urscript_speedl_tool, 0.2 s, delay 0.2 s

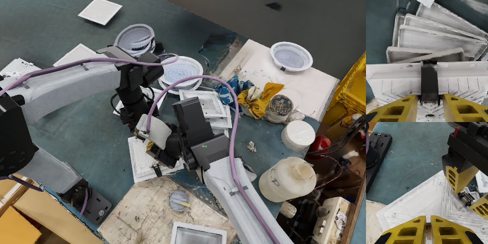R -84 544 202, -71 67 23, 34 4 94, 4. L -104 587 266, 17 95 -25, 96 -10 27, 24. Camera 689, 0 89 45, 100 0 0

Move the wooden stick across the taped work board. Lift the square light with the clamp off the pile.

speedl(in_tool([-0.009, 0.001, 0.031, -0.01, 0.00, 0.01]), a=5) # right
rq_move(255) # right
speedl(in_tool([0.000, 0.000, 0.000, 0.00, 0.00, 0.00]), a=5) # left
rq_move(255) # left
